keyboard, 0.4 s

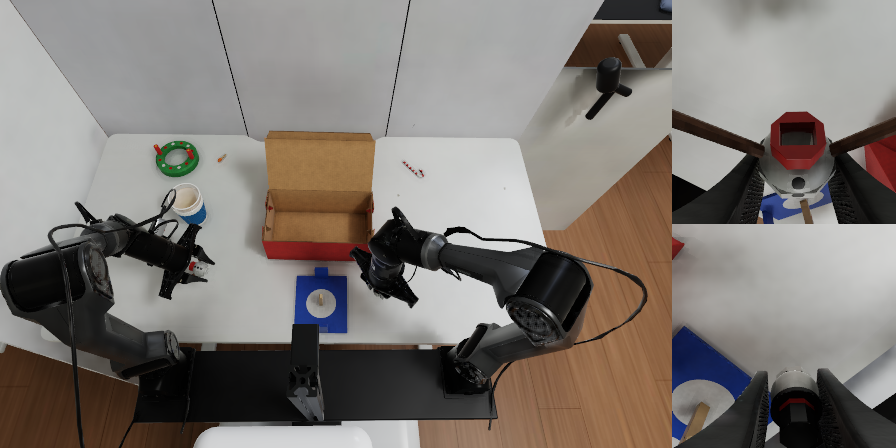R 104 832 292, 1 100 -4, 72 -3 -70, 25. L -286 856 343, 47 88 4, 31 -21 93, 34. Camera 933, 1 88 48, 100 -1 0

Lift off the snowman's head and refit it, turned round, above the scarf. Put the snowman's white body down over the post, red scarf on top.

R> x6 L> d26 r18 w4 i19 e29 j17 x4
